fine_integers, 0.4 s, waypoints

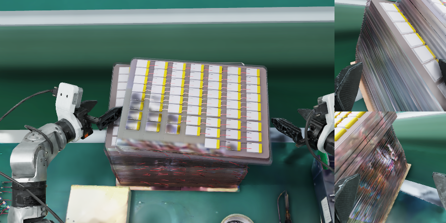R 413 -232 208, 72 58 -37, 45 -80 -38, 82. L 436 171 212, 72 -60 -36, -47 -79 39, 82. Camera 0 1 925, 51 4 -86, 2 -100 -3
41267,-23172,20849,-21889,-2787,-12659,8185,43567,17116,21171,21675,-2923,12729,8194

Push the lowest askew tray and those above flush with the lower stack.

41273,-21645,20948,-21724,-2888,-12619,8220,43432,15896,20565,21648,-2916,12640,8220
